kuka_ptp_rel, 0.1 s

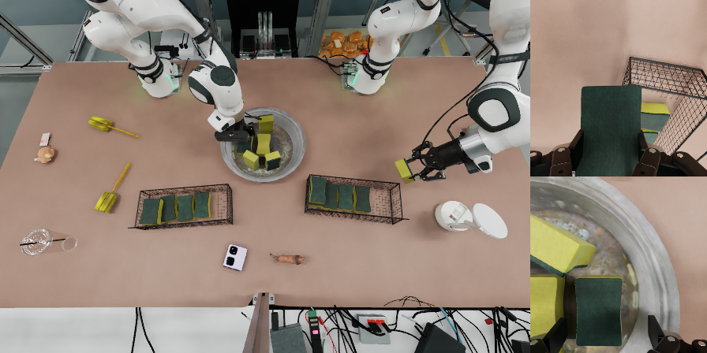R joints 38 17 12 -126 -8 144 57, 355 -99 92, 3 0 -100, -2 -100 0, 85. L joints 15 8 -4 -127 -37 127 -57, 532 542 167, 7 -50 -86, 100 8 3, 56. Camera 829 25 931, -34 -1 -94, 0 100 -1

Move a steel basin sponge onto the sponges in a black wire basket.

R: PTP_REL {A1 0.05, A2 -0.03, A3 0.05, A4 -0.03, A5 -0.07, A6 -0.04, A7 0.15}
R: GRIP(85.1)
L: PTP_REL {A1 -2.40, A2 0.83, A3 -1.04, A4 1.71, A5 5.03, A6 0.07, A7 0.63}
L: GRIP(15.6)
